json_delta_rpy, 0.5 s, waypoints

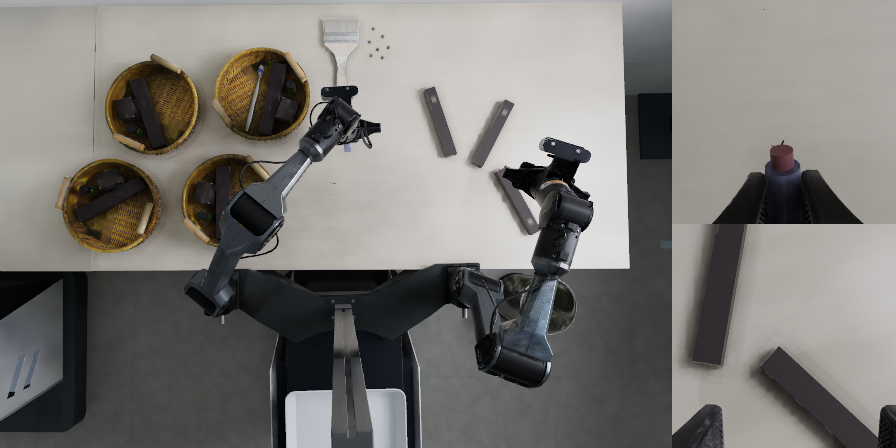R 239 -411 238, 42 -21 -89, -36 -93 5, 56. L 374 -21 81, 9 -7 -99, 0 -100 7, 13. Camera 110 2 1146, 4 1 -100, -3 -100 -1

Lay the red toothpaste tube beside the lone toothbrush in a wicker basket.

{"right": {"position": {"x": 96.2, "y": 85.1, "z": -94.7}, "rotation": {"roll": 9.0, "pitch": 19.4, "yaw": 28.8}, "grip": 0.57}, "left": {"position": {"x": 80.2, "y": 166.0, "z": 75.0}, "rotation": {"roll": 2.8, "pitch": -8.9, "yaw": -10.8}, "grip": 0.09}}
